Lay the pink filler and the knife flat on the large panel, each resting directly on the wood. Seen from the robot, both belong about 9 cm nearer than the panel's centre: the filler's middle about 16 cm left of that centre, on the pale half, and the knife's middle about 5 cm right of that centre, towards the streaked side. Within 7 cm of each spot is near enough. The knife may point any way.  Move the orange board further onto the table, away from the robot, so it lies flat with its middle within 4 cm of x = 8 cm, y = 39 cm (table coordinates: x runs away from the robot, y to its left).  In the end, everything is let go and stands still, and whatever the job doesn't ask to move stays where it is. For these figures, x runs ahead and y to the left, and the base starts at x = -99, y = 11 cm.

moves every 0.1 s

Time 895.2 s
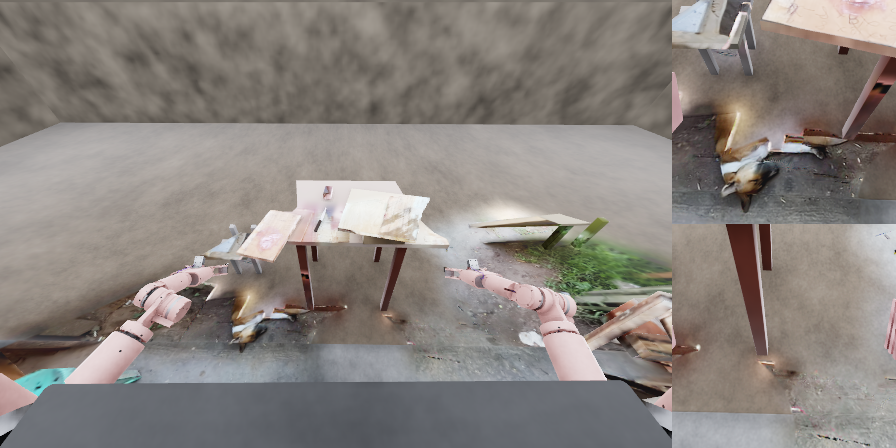C543 R615684385500568573600498502082e617628258 L385681384496566575600502504081e385627257 E500543

L494483484493497498500 B500500501
R498505496 L489467467486493496500
R498505497 L489460466485493496500
R499503498 L489460466485493496500
R499502498 L495477483493496498500
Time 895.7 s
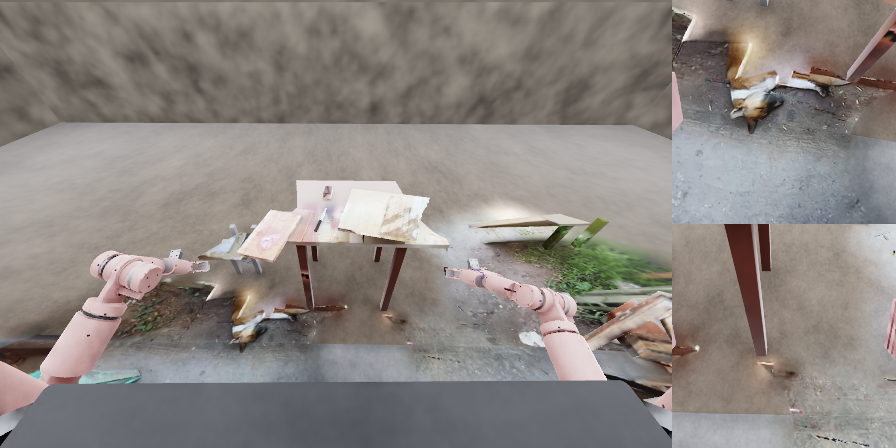C543 R615684385500568573600498502082e617628258 L379664368492582556599499516081e380626263 E500543

R499503497 L501494499
R499502498 L502502498
L502502498
L501502498
L501502498
L501502499
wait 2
L498503497e499500498
L490509491497500500500e499501495
L480517482494499501500e499501493
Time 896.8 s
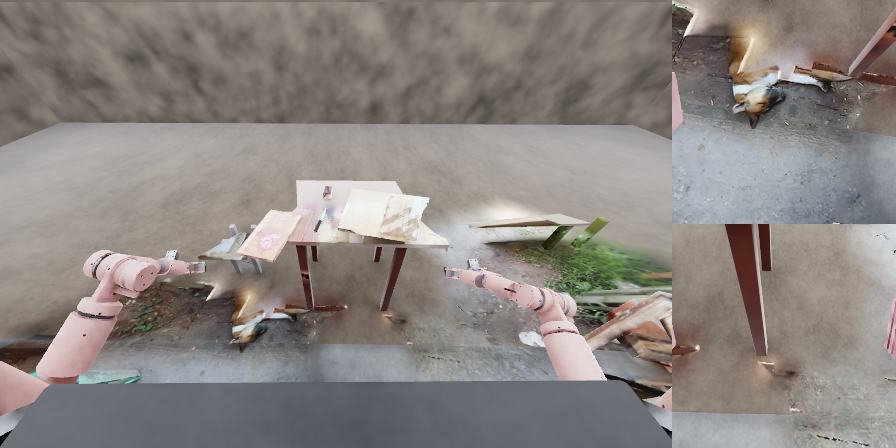C543 R615684385500568573600498502082e617628258 L376666365492584554599499516081e380625262 E500543

L471523473492497501500e498501487
L464529463490497501500e498501483
L458533453489496501500e499501479
L455535442487495501500e499500476
L453535432486496500500e498499474
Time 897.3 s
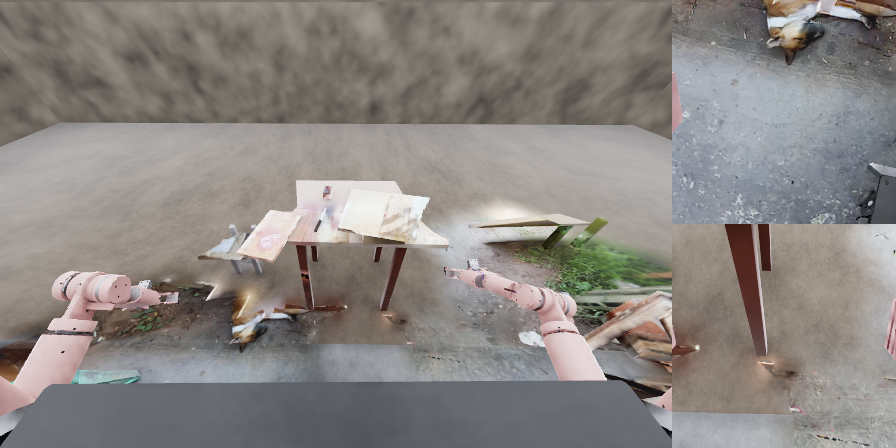C543 R615684385500568573600498502082e617628258 L355683340488593534598505522081e380625252 E500543

L453532425486495499500e499498472
L456529417486494498500e500497471
L460525412487494496500e501496470
L464519409488494496500e502494470
L468512407489493496500e503493469
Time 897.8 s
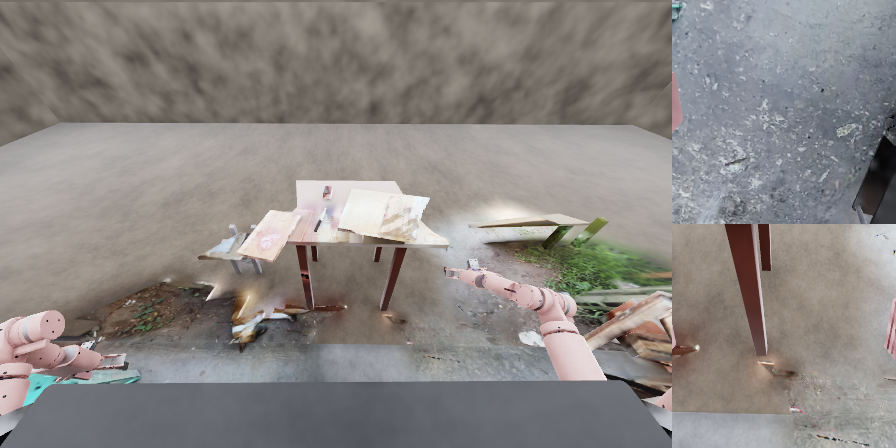C543 R615684385500568573600498502082e617628258 L336696298491599511596505528081e380624237 E500543

L474507409492493495500e504492470
L479501413494494496500e506492471
L484496419495494497500e506491473
L488492425497494497500e506491476
L491489432498494498500e506491478
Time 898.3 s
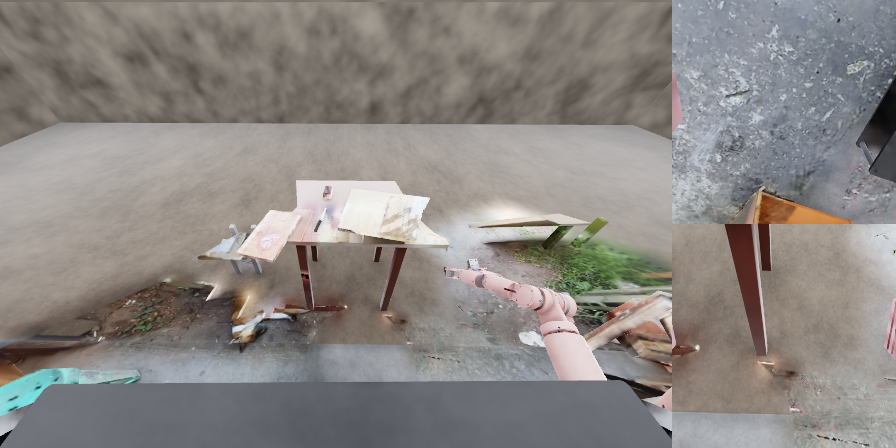C543 R615684385500568573600498502082e617628258 L326695248499600499592501538081e384619221 E500543

L492487440499494499500e506491480
L494486449500496500500e506492483
L495487458501496501500e506493486
L497489468501497501500e505495489
L499491477e503496493
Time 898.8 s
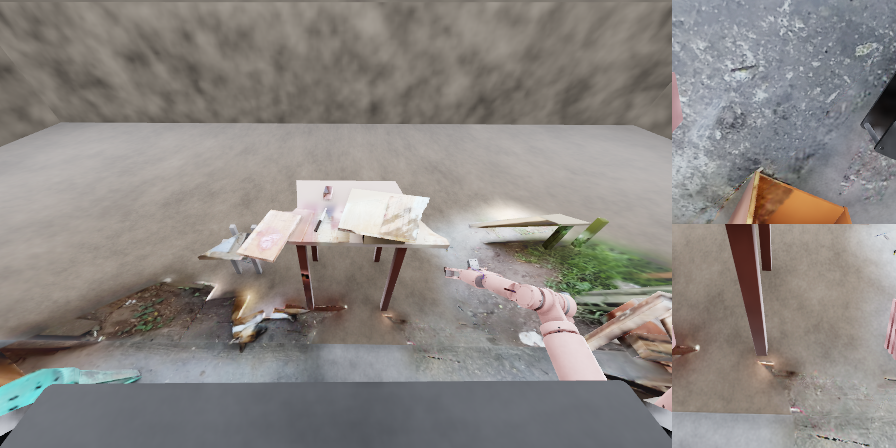C543 R615684385500568573600498502082e617628258 L324688225499600500590501544081e387615213 E500543

L499495487501499500500e501498496
L499499496e500499499
hold
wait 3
B505500495
B510500489
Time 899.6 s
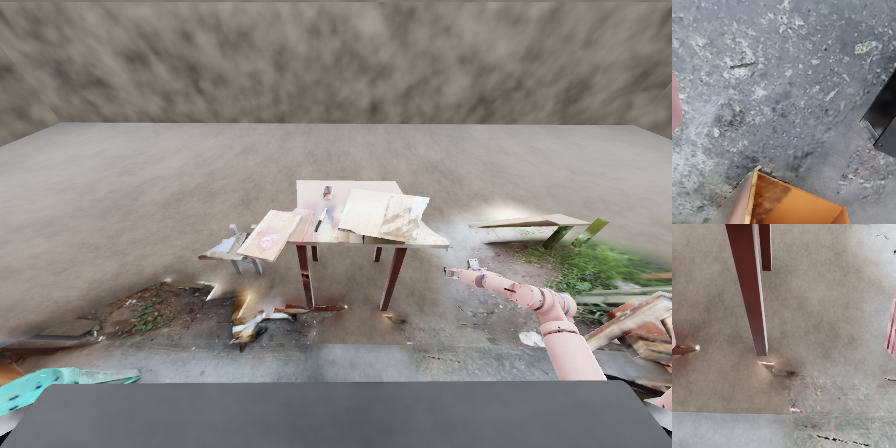C543 R615684385500568573600498502082e617628258 L324688223500600501589500545081e387614212 E500543

B515500485
B518500482
B519500481
B519500480
B519500480
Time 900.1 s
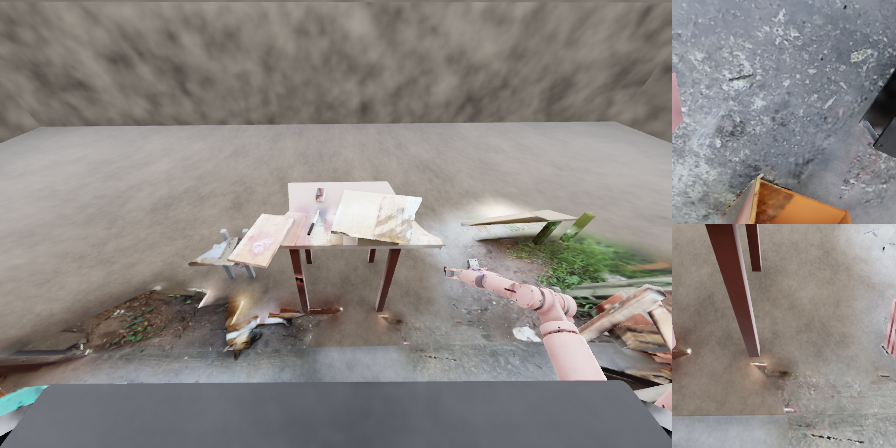C543 R615682383501568573600498500082e615626256 L322686224500600501590500544081e384612213 E500543

B519500480
B519500480
B519499480
B519499480
B519499481
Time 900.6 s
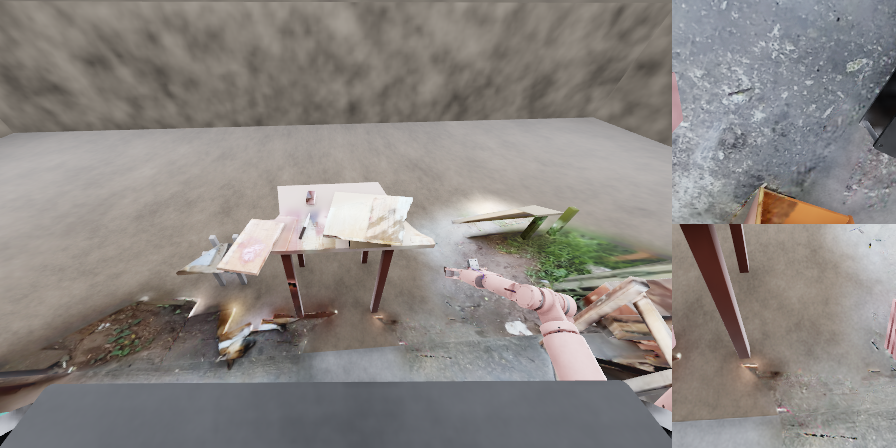C543 R613683382502568573600498500082e612628256 L318687226500600501590500543081e381614215 E500543

B519499481
B519499481
B519499480
B519499480
B519499480
